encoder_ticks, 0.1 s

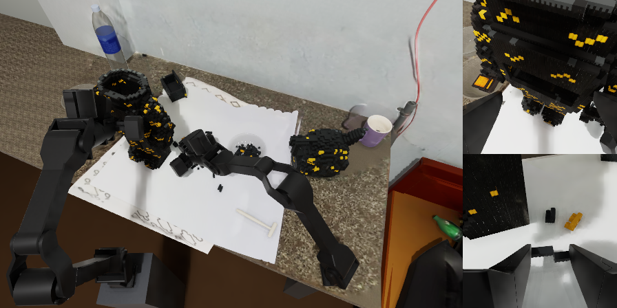R joints 49 137 95 7 3 2, 422 159 48, 57 58 -58, 71 -70 0, 31. L joints 1 70 73 -43 0 1, 355 316 290, 77 1 -64, 1 -100 -1, 86. Camera -133 -1 861, 56 -1 -83, -1 -100 1
2603,3606,3130,2122,2078,2068,31,2058,2842,2882,1558,2046,2060,86

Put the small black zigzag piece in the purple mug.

2598,3579,3105,2122,2073,2065,23,2058,2842,2882,1558,2046,2060,86
